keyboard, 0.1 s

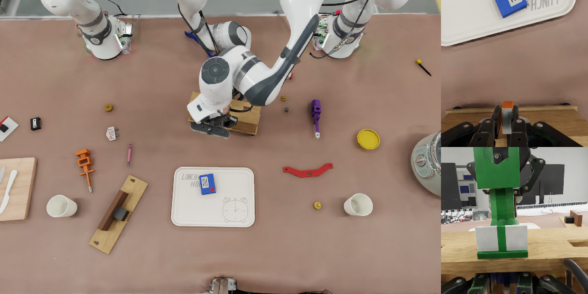R -3 972 494, -22 12 -97, -97 0 23, 26. L -26 913 402, 0 100 2, -97 0 24, 13. Camera 1050, -2 94 33, 100 2 0

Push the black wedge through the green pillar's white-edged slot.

R> x26 L> w2 x13
